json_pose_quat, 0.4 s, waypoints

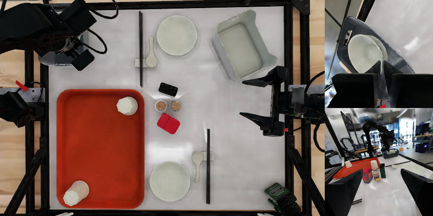R 31 -215 173, 15 99 -6, 97 -16 -17, 79. L 221 296 89, 30 25 -92, -71 -59 -39, 4. Camera 6 -9 697, 0 3 -100, -1 -100 -3
{"right": {"position": [0.031, -0.215, 0.173], "rotation": [0.488, -0.591, -0.426, -0.481], "gripper": 0.079}, "left": {"position": [0.221, 0.296, 0.089], "rotation": [0.180, -0.887, 0.418, -0.082], "gripper": 0.004}}

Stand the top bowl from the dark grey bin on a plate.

{"right": {"rotation": [0.487, -0.591, -0.427, -0.481], "gripper": 0.080}, "left": {"position": [0.219, 0.238, 0.141], "rotation": [0.181, -0.822, 0.530, -0.104], "gripper": 0.000}}
